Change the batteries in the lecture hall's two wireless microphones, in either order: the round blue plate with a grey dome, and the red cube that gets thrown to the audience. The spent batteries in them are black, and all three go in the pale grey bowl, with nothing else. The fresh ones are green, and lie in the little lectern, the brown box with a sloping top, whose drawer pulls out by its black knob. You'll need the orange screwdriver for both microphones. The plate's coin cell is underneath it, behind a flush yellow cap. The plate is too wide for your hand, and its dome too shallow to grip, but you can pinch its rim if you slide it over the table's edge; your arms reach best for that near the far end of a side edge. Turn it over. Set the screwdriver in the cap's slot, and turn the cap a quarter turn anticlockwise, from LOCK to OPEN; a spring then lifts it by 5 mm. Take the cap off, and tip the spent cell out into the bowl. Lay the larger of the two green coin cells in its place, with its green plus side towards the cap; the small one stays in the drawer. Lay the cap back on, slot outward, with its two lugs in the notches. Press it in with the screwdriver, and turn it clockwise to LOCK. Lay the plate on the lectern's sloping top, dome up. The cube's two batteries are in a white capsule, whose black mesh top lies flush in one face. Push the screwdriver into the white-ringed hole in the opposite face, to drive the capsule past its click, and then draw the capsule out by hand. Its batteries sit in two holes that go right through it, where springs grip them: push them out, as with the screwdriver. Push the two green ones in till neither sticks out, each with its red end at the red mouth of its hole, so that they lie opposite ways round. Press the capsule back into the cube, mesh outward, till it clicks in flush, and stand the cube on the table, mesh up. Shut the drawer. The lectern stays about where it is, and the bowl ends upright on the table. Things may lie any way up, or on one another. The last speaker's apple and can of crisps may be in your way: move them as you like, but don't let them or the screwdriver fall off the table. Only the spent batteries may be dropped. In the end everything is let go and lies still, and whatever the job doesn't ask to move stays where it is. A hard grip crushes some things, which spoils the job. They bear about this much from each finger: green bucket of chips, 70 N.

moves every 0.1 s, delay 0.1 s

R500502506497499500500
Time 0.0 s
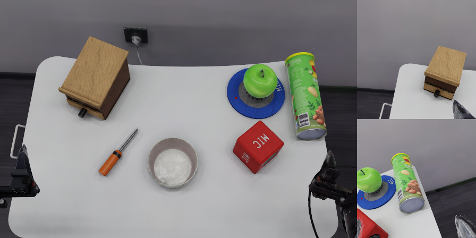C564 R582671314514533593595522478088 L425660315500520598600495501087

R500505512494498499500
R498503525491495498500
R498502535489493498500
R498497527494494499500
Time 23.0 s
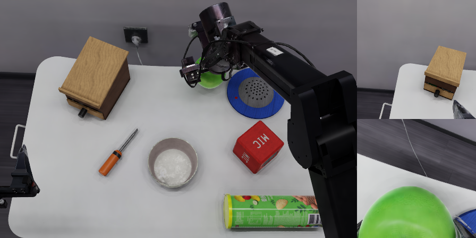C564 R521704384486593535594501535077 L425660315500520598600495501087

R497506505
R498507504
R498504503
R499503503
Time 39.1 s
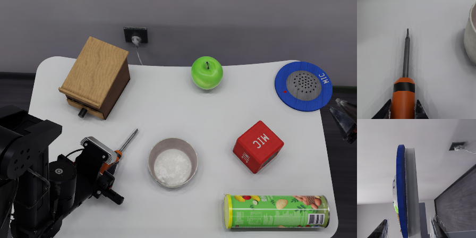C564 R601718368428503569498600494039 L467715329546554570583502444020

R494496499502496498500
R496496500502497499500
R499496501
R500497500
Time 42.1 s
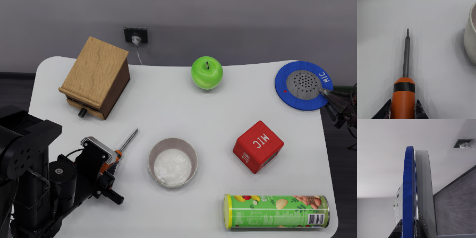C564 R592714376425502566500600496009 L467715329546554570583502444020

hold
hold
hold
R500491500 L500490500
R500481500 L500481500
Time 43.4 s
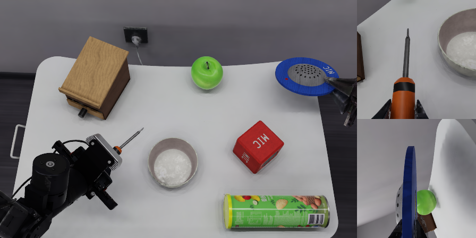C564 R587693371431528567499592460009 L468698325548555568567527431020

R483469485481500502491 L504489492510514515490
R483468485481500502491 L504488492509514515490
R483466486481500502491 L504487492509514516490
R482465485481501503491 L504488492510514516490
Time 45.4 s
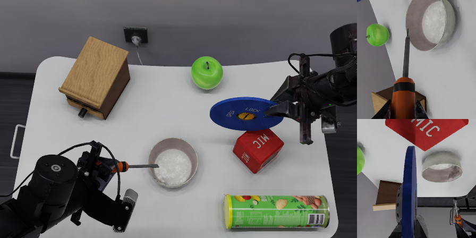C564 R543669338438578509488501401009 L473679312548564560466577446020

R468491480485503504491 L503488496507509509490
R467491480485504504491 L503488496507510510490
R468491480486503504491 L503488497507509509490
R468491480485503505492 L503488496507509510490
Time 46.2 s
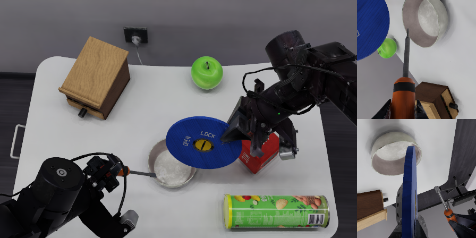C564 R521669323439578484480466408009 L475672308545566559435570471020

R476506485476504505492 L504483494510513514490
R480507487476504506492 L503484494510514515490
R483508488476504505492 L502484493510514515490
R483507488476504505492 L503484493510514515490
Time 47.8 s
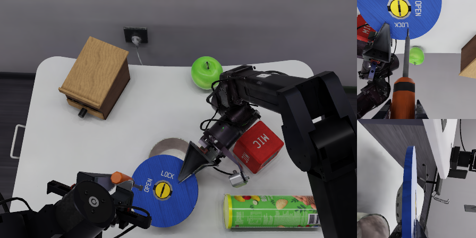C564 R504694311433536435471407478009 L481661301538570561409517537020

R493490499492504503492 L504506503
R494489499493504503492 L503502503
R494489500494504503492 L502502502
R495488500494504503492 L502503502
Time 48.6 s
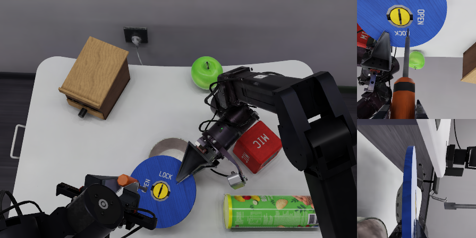C564 R503693311432533434472406483009 L482666302538569561409517537020

R498494500498502501492 L502498501
R499497500 L502498500
L501497500
R499498501 L501497501
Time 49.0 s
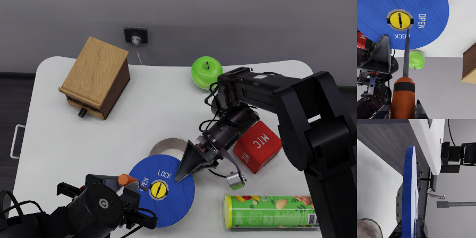C564 R502692311430530435472405486009 L482666302538569561409517537020

L501498501
L501498500
L501498500
L501498501
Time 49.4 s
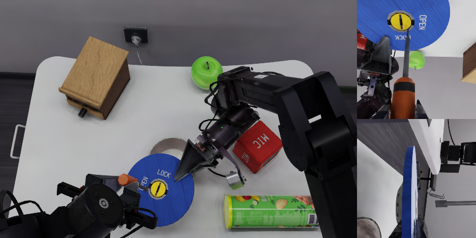C564 R502691311430530435472405486009 L482666302538569561409517538020

hold
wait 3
L501500500
L503500500
L506500502
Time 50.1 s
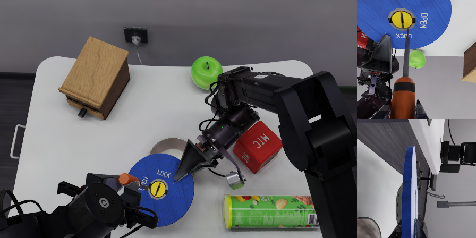C564 R502692311430530435472405486009 L483665302538569561409517538020

L509500503
L509503502
L507505502
L503504502
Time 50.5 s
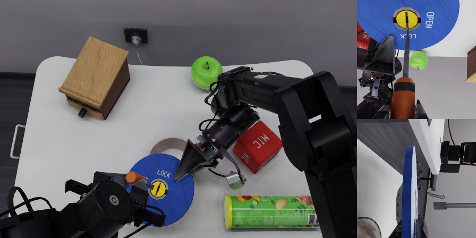C564 R502692311430530435472405486009 L486666303538569561409517538020

L501505501
L501507501
L501509501
L500506501
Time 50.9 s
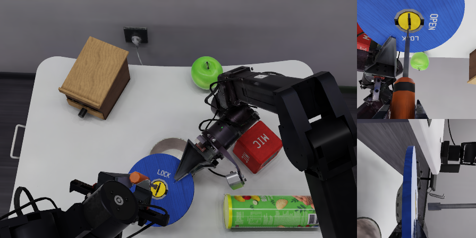C564 R502692311430530435472405486009 L487668303539569561409517538020

L499505501
L500506501
L499505500
L499503500
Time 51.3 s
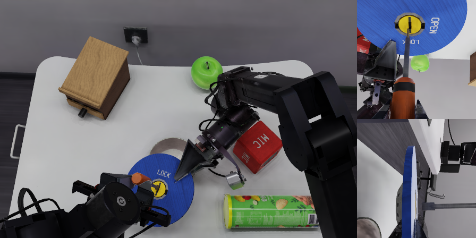C564 R502692311430530435472405486009 L487670304539569561409517538020

L499502500
L499502500
L498502501
L498502501
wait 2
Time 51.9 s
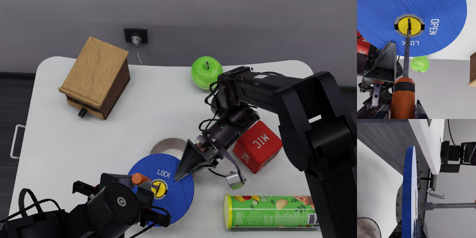C564 R502692311430530435472405486009 L487670304538569561409517538020

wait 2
L499500500
hold
L499501499
L499502499
L500504500
L502505501
L502505501
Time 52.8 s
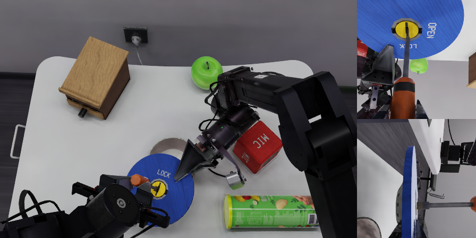C564 R502692311430530435472405486009 L487672304538569562409516538020

L502504500
L501502500
hold
hold
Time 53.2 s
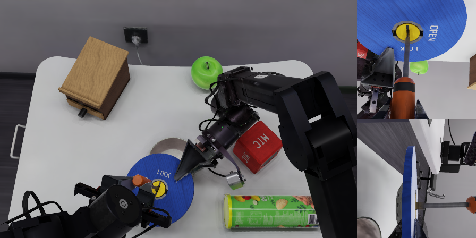C564 R502692311430530435472405485009 L488673304538569562409517538020

hold
L500503500
L501504500
L501505500499496500490
L501506500497491499490
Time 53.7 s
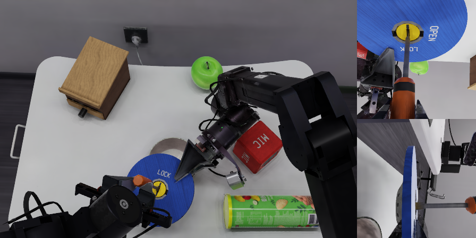C564 R502692311430531435472405485009 L488673304538569562409517537020

R499498500 L500504500496485498490
R498497500 L498503500494481498490
R497497499 L497502500493479497490
R497497499 L497503499493479497490
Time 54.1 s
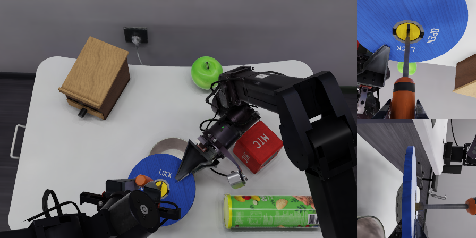C564 R503692311431532435472406484009 L489674304528571565404521519020

R497497499 L497503499494478497490
R497497499 L497502499494478497490
R497497499 L497502499493478497490
R498497500 L497502499493478496490
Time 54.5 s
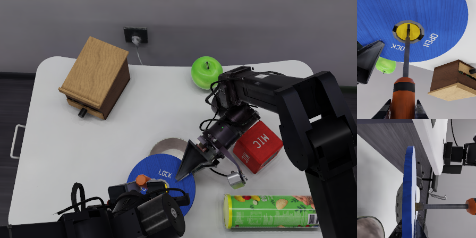C564 R503692311431532435471405484009 L488674304513574566403524491020

R498497500 L498503499494478496490
R498498500 L498503499494478496490
R498498500 L498503499494478496490
R498498500 L499503499493478495490
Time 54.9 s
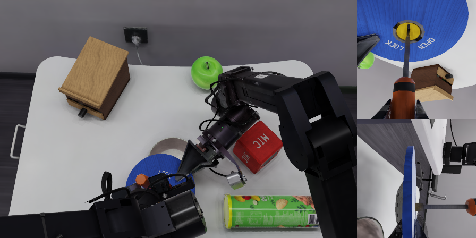C564 R502692311431531435472405485009 L488674304498578562410526465020

R499498500 L499503499493478495490
L500503499493478495490
L500503498493477495490
L501504498493477495490
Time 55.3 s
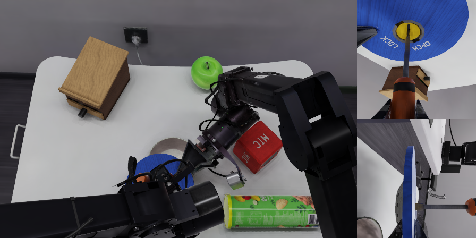C564 R502692311430531435472405485009 L488673304485582555424526441020

L501504498493477494490
L501504498494477494490
L502504499494477495490
L502504499494478495490
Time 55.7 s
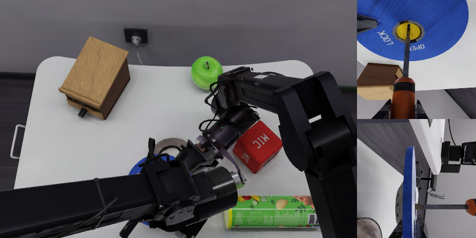C564 R502692311430530435472405486009 L488673304475587543444524421020

L502504499494478494490
L502504499494478494490
L503504499495482495490
L504503499497486496490
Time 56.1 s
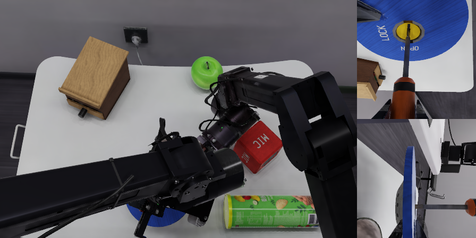C564 R502692311430530435472405486009 L488673303470590530467520408020

L504503499498492497490
L504504500499496498490
L504504500
L504504500
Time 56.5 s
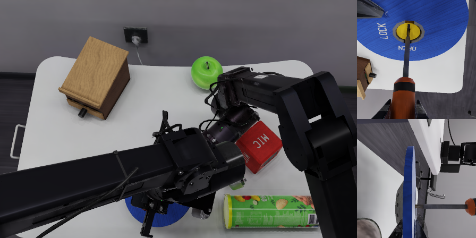C564 R502692311430530435472405486009 L488673303468591526475518405020

L504504500
L504504500
L504504500
L504504500
L503503500500501498490
L502502500501504499490
L501501501502507499490
L499499501502509500490
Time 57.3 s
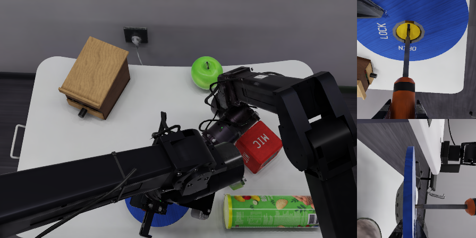C564 R502692311430530435472405486009 L487673303469591528473519406020

L499496500501507500490
L499494499500504500490
R502503500 L498491498
R502504500 L497486497
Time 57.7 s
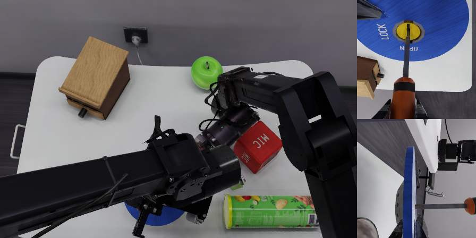C564 R501691311429528436473404488009 L487672304471590531467521408020

R503505500502498498492 L497485496
R504507499502497498492 L496486496
R504508499502497498492 L497490497
R504508499502498497492 L498494497
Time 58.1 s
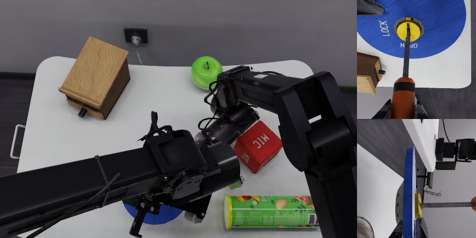C564 R501690312428528436474404487009 L486668303471591531467522408020

R504508498501498497492 L498496497
R503505499 L498496497
R502502500 L498497497
L498497497
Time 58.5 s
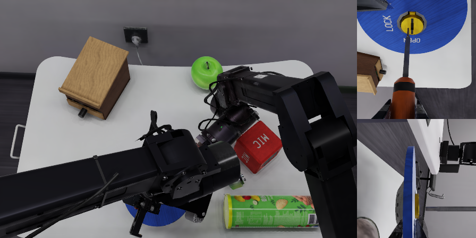C564 R502691311430530435473405486009 L486668303472591531467522408020

L498497497
L498498499
hold
hold
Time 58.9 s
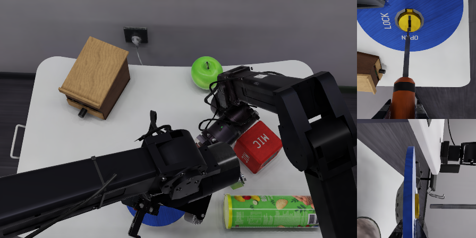C564 R502691311430530435472405486009 L486667303471591531467521408020

hold
R499498503499502502492 L495493500
R498497506499503503492 L491487500
R495492512498506506492 L486481501499499497490
R492487518497509508492 L484479502497499493490
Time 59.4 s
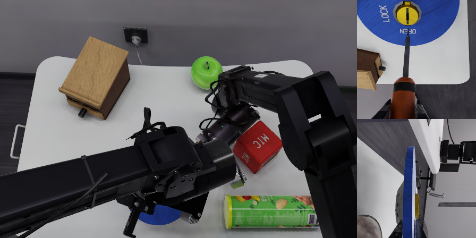C564 R502691312429529436473405487009 L484664302472591531467521408020

R491485520496511509492 L488485502494500488490
R491485520496511510492 L493493502492501485490
R493488516497509508492 L498497503491501483490
R495491512498507506492 L500497503491501482490
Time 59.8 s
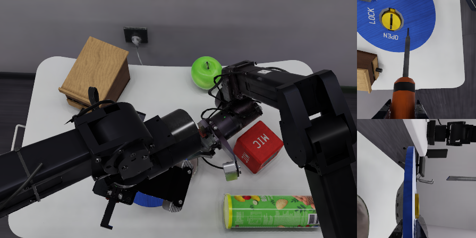C564 R500687319420519444481402493009 L478658303487596523472519406020

R497494507499504504492 L499500501491501482490
R497496504499503502492 L499502499491502481490
R498497502 L497510494491503480490
R498497502 L496516489492504480490
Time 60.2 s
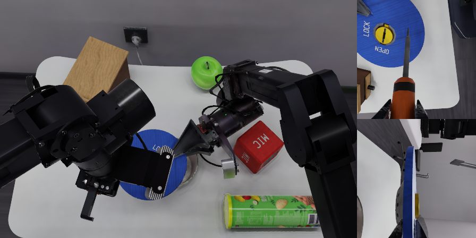C564 R499686321417516446483402496009 L476658303509599512476514404020

R498496503 L495519486492505480490
R498495503 L495519486493505479490
R498496502 L495521487493505479490
R498497502 L495522489493505479490
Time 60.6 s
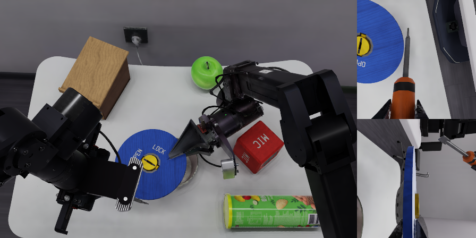C564 R499686321417516447484401496009 L471666297532595501476510404020

L495526496494505480490
L496529502494504482490
L497527505496503484490
L497527506496503485490
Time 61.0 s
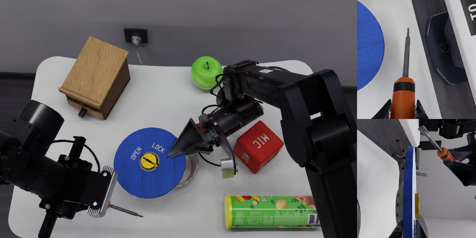C564 R498686321416516448484401496009 L466677295551586492475506403020

L496529507496503484490
L495532508496503484490
L495531508496503484490
L495531508496502484490
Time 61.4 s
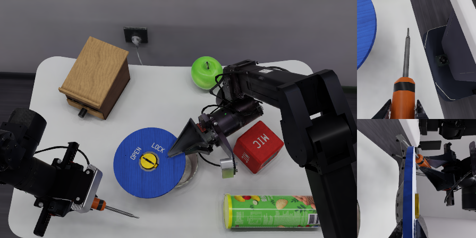C564 R498686321416515448484401496009 L462690297564576485474502403020

L495531507496502484490
L495529506497502485490
L497525506498501487490
L498520504498500489490
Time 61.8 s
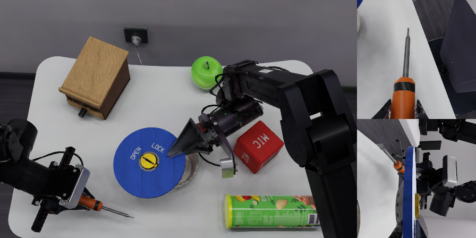C564 R498686321416515448484401496009 L458703300574564479473500404020

L499515503498500491490
L501507501499500493490
L503506499499499494490
L503507498498499495490
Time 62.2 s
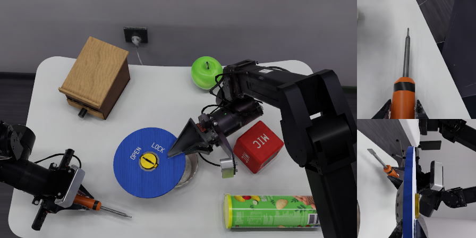C564 R498686321416515448484401496009 L457709301578559478471501404020

L502508499498499496490
L503506499499499497490
L503506499499498497490
L503505498499498497490
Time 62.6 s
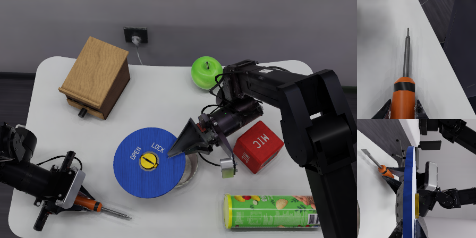C564 R498686321416515448484401496009 L457713302578558477471501404020

L503505498498498497490
L503504498498499496490
L503502498498499497490
L502500498499499497490
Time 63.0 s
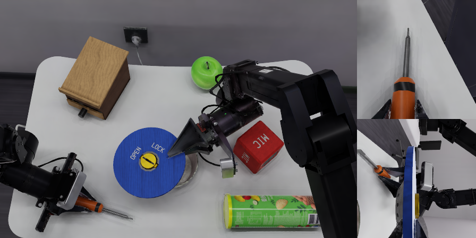C564 R498686321416515448484401496009 L457715302579557477471501404020

L501500497
L502499497
L502500497
L502500497
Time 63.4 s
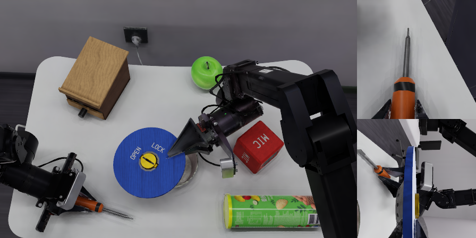C564 R498686321416515448484401496009 L457715302579556477471502404020

L501499498
hold
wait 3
L501499500499499500522
L501499500499499500522
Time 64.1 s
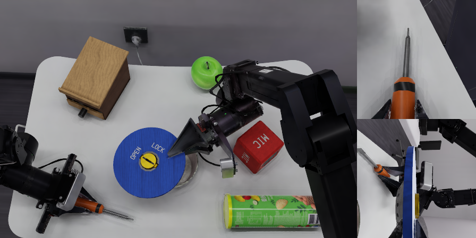C564 R498686321416515448484401496009 L457715301580555477472501404022

L500500500500500500517
hold
hold
hold
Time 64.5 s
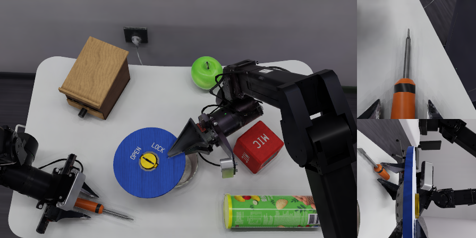C564 R498686321416515448484401496009 L458715301581555478472501404040

hold
L498493501
L495485502
L494469503502501503500
L494458503503502506500
L501452503505503511500
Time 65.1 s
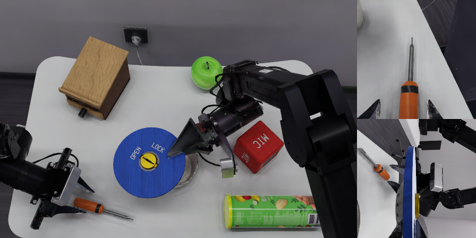C564 R498686321416515448484401496009 L456706303580557479472503404041

L507453502506503515500
L511456504507503517500
L512460506507502518500
L519472509507502518505
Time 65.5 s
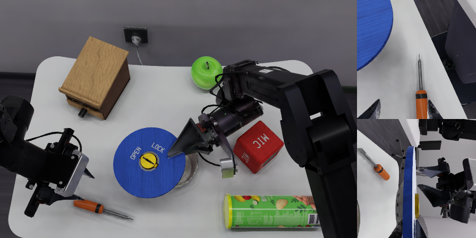C564 R498686321416515448484401496009 L460688305567572482466508406041

L525482513508502517505
L517492512506500512500
L519493515507499512500
L525492518509501514500
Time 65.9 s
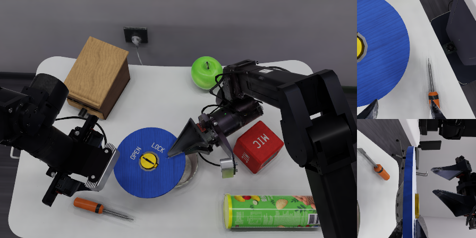C564 R498686321416515448484401496009 L468681308552584485461508408045

L522493516508501511500
L517494515508500512500
L517492514509501514500
L514493511507501510500
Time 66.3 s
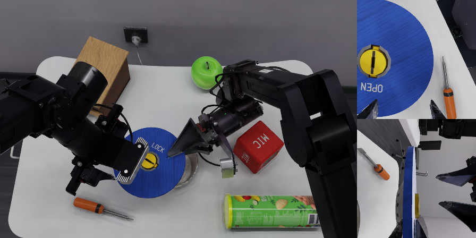C564 R498685321416515448484401496009 L477678312538592491456510411045

L510492509508501512500
L510490510510501515500
L512492509510502514500
L508499509508501511500
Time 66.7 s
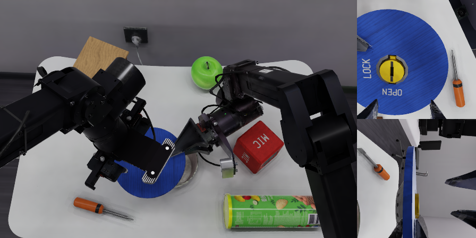C564 R498685321416515448484401496009 L482675315523597499451510413045

L505501508507500509500
L504502507505500505500
L503504506504499502500
L503506506503499501500
